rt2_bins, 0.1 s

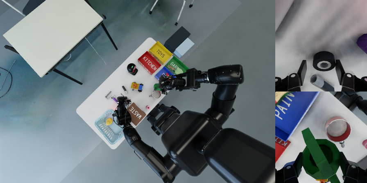R 319 -174 194, 14 8 -99, -61 79 -3, 69. L 489 153 22, 24 -24 -94, 72 70 0, 56. Camera 385 66 1047, 7 -7 -100, -71 -71 0

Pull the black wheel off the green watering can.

0 128 128 128 128 128 128 175 126 130 140 128 128 128 89
